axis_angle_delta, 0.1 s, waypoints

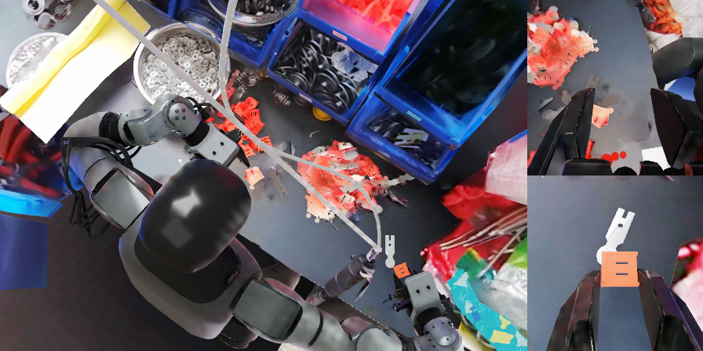R 197 -324 36, 40 62 -67, 83 -55 -1, 25. L 153 46 149, -7 -78 -62, -100 8 1, 42. Camera 34 -104 1324, 12 9 -99, 60 -80 0

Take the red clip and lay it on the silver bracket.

right position: 1.4 2.4 -0.7; rotation: 0.27 -0.84 0.48 0.2; gripper: 1.7
left position: 0.0 0.1 0.0; rotation: 0.02 0.18 -0.98 0.4; gripper: 4.2
